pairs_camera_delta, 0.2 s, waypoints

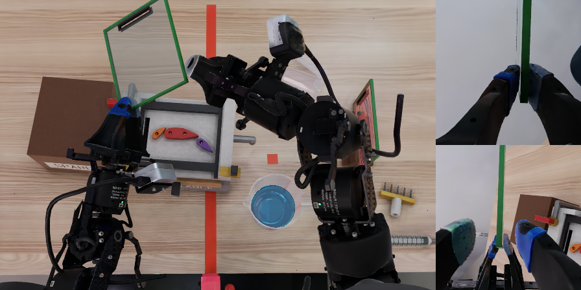R -26 -101 637, -74 -44 51, 52 10 85, 30. L -126 -61 695, 21 -98 0, 51 11 85, 5. Camera 896, 0 -29 -96

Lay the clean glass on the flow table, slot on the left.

R: position x=-11 y=-5 z=+10 rotation rx=-1.0 ry=-0.8 rz=-0.7 grip=-1 | L: rotation rx=+0.0 ry=+0.0 rz=-0.1 grip=-5
